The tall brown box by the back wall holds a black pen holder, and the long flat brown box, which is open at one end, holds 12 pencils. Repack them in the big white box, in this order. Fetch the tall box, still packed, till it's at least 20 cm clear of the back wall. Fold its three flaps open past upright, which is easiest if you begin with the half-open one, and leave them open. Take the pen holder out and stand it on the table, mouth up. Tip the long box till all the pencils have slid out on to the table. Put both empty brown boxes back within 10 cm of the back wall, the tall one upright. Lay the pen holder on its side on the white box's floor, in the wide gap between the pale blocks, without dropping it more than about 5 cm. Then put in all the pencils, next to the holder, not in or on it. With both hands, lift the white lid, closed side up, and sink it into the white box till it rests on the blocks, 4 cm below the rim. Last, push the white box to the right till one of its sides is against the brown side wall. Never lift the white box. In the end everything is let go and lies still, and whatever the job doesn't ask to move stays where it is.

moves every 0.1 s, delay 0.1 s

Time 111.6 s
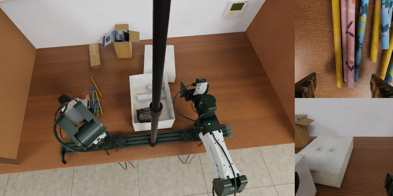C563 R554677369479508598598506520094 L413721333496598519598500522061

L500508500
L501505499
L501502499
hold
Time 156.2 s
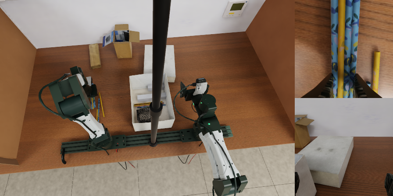C563 R554677369479508598598506520094 L413718368495598519597500524025

L544454495503523500500
L547450499505526500500
L547451499505527500500
L548452498504527499500
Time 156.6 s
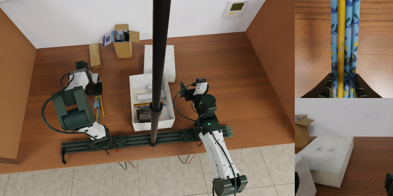C563 R554677369479508598598506520094 L427703365499598520600500503025

L549452497503528499500
L549452498503528499500
L549454497503528499500
L548456497502527498500
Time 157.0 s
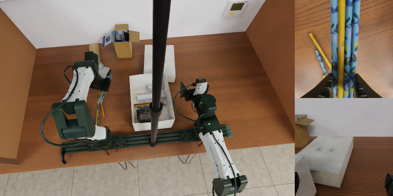C563 R554677369479508598598506520094 L443687364505598520597500475025

L545465496501526498500
L542472496501525498500
L542484494500525498500
L543492494499526498500
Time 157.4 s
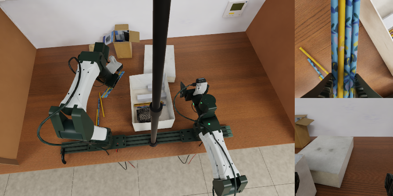C563 R554677369479508598598506520094 L457673362511597520587501450025

L544501493498527498500
L545506493498527497500
L545510492498527497500
L546510493499528496500
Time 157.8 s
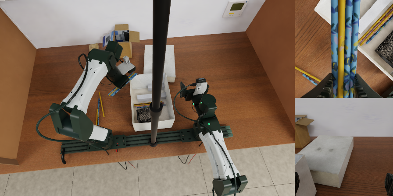C563 R554677369479508598598506520094 L470671359517597517571500429025

L547510494500528496500
L547510494500528496500
L548509493500528496500
L548509493500528496500
